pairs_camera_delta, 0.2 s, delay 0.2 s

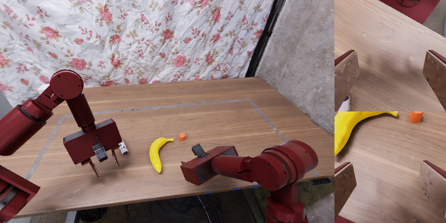R 85 166 535, -31 22 93, 87 -32 37, 57. L -196 179 517, 21 90 38, -81 38 -45, 57. Base. Camera 553, 0 -77 -64

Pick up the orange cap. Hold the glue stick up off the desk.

R: position x=+0 y=+0 z=+0 rotation rx=+0.0 ry=+0.1 rz=+0.0 grip=-1 | L: rotation rx=+0.0 ry=+0.1 rz=+0.0 grip=-1 | base forward=+19 left=+6 turn_left=-0.7
